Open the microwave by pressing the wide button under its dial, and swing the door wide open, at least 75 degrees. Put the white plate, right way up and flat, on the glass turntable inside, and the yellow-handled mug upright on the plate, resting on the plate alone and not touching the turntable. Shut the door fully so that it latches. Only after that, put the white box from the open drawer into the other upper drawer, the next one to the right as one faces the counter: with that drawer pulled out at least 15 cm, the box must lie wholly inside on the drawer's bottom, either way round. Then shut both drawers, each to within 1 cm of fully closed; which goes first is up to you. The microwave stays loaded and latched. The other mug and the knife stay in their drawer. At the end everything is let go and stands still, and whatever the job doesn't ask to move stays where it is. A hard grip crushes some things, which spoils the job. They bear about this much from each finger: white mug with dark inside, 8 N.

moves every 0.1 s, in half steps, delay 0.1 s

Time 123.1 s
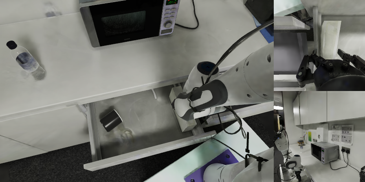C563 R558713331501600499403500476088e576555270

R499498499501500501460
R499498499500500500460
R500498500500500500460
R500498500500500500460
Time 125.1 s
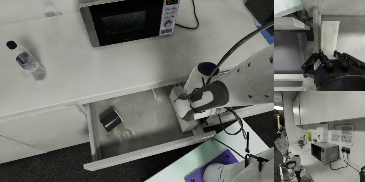C563 R558711330501600499403501475042e579553264

R509340476500528503490
R529330484501542501490
R551334491504550501490
R579360501503554500490
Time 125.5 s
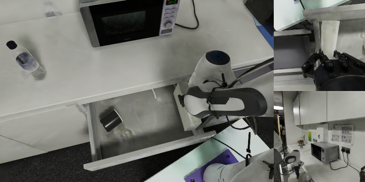C563 R562688328499600498400499494042e592552242

R599384510504558499490
R604412517503554497490
R601430522500550497490
R588442524500544497490
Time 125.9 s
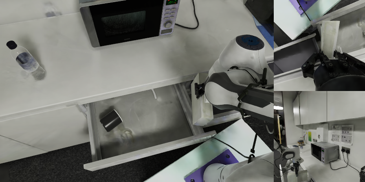C563 R575677329498600500401498516042e597554227

R587454531500542497490
R588462538500542497490
R593470542500542497490
R597482546499540499490
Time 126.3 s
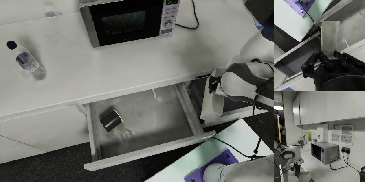C563 R587673332497600503407496535042e597555224

R598494551497538497490
R600504558497538497490
R582506554499530496490
R582510559500530494490
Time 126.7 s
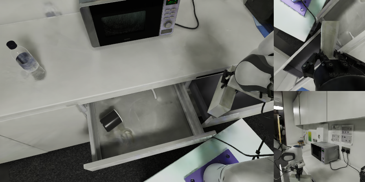C563 R599673336495600503414494551042e597554227

R585514562501530496490
R592516566503534497490
R579514559500528497490
R580516561501530499490
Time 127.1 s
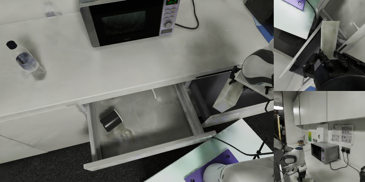C563 R610675341495600506421493561042e596552235

R582516562501530499490
R590518568503534500490
R579516559501528499490
R583516561501528499490
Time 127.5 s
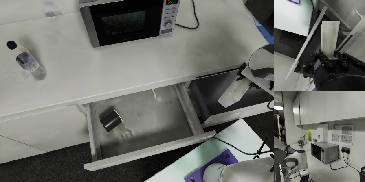C563 R620678346495600508431491571042e596552244

R586518564503528500490
R594518566503530500490
R582516559501524499490
R587512556506524500490
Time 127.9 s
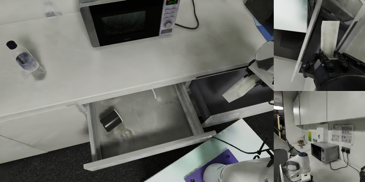C563 R631681351494599511442488581042e596552253

R591508555511526503490
R600506555516528504490
R610496545521526507490
R612490536527526509490
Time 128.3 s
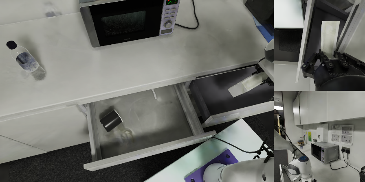C563 R643682355491598519455479587042e596552260

R594486529524520507490
R594480524528518508490
R592474522533518509490
R575476523527514507490
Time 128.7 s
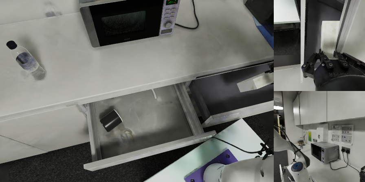C563 R655680356487593535467463587042e598553264

R582478521530516509490
R585480524534516514490
R566510541533512512490
R550540554527508509490
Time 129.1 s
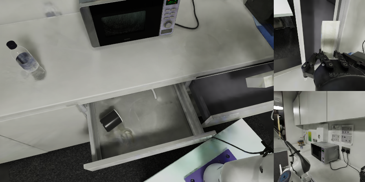C563 R666679355486584552479446582042e599554267

R529548559517502505490
R510566568510498501490
R500576575507496501490
R500564569507496501490
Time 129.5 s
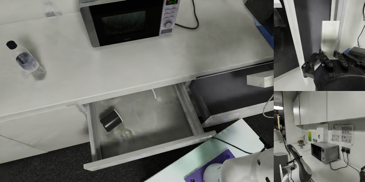C563 R667687360485579559482439577042e600558278

R498570568507496501490
R501572568510496501490
R503560564510496501490
R501564562510496501490
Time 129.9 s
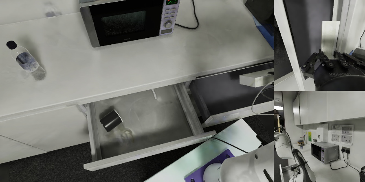C563 R665697365484577561483437575042e601564288

R500562564510498501490
R498560562510498501490
R501544554507496501490
R501538551506496500490
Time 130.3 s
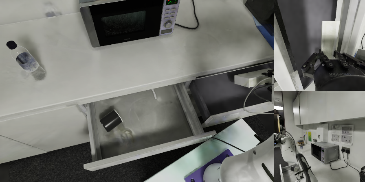C563 R664705370484576563483435574042e602569296

R502530549506496500490
R502528549507496501490
R501526545507496501490
R501524542506498500490
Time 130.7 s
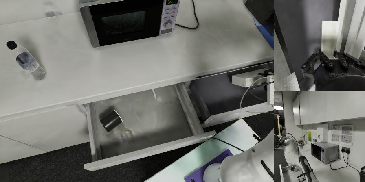C563 R663709373484575564483434573042e603572300

R499522541
R499520541
R499520541
R501518540
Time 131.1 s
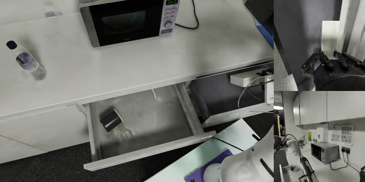C563 R663712375485575564483434573042e603574302

R499514535
R501510531
R500508528
R499508527
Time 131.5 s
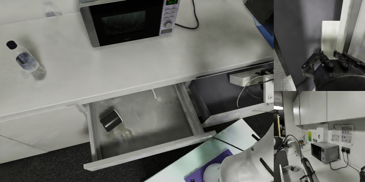C563 R663712376485575564483434573042e603575303

R499508527
R499508524
R499508516
R499510510
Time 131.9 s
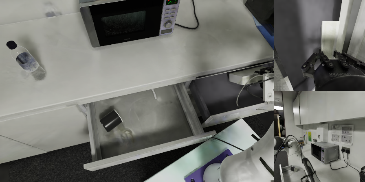C563 R663712379485574565482433572042e603576304

R497510503
R500500500
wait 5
R501512499496504504540
R504524499493508507540
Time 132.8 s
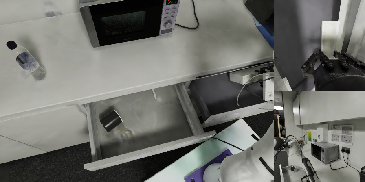C563 R664712379484574566482432572042e603577305

R506538497486512509540
R504552496480514509539
R500560500477510506530
R497566503475508503522
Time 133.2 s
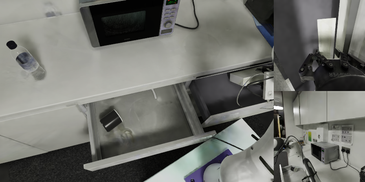C563 R665714379485575564490435575075e604578306

R493570507475506500513
R492572511474506498500
R493562499479502496500
R494552483483500495500
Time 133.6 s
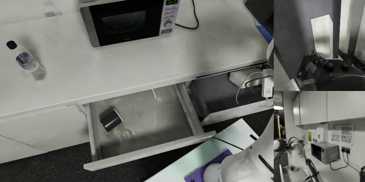C563 R666718382485580559494440580088e603581308

R498526465486500495500
R501504448487500496500
R503476436487500496500
R506446428489500495500
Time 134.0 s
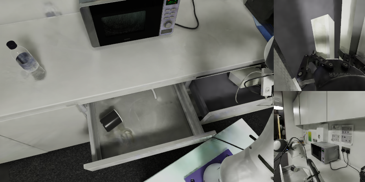C563 R666719379485581557493442581088e603580308

R502404424494498494500
R493372421499498496500
R481350410504496496500
R475384425
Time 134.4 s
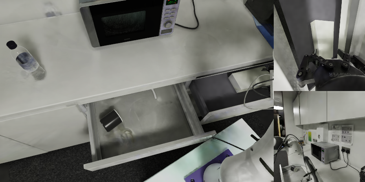C563 R670706372486582556488443581088e602573300

R467382419506496497500
R463380412504492496500
R464366402507488493500
R463394423507492496500
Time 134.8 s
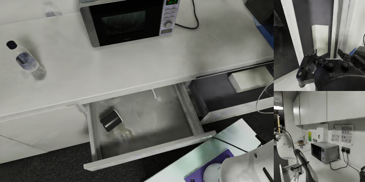C563 R670690362486581558482441578088e601562284

R464428445506498500500
R464466465
R470494476
R476506482494502500500
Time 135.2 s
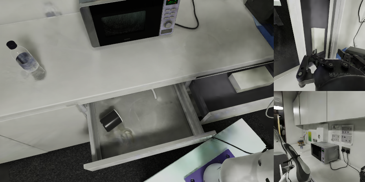C563 R668680357485577562480436575088e600556271

R483506483494504500500
R487502487
R493496490
R498492493
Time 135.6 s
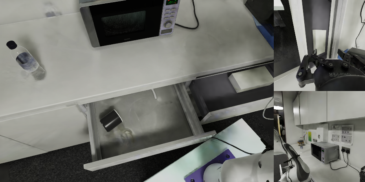C563 R665682356486579559481439577088e600555269

R501492496
R503496500
hold
hold
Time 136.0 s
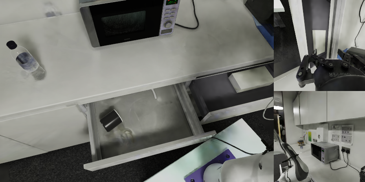C563 R665680355486578560482438576088e600554268

R501504501
R501504501
R501504501
R501504501
R501504501
R501504501
R501504501
R501504501
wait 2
R501500504
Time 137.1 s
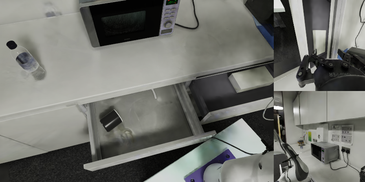C563 R665681355486579560482439577088e600555268

R501498504
R501496504
R503496503
R503498503
hold
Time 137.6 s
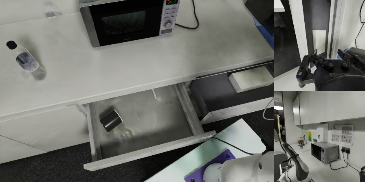C563 R666681355486579560481438577088e600555268

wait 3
R494510472
R488520446504500501500
R480530420509500503500
R482524427509498503500
R479522424511498503500
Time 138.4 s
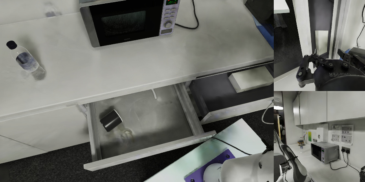C563 R665686348486579560482439577088e601555267

R476520424514498503500
R475524417516498504500
R478516434516498504500
R485524438516498504500
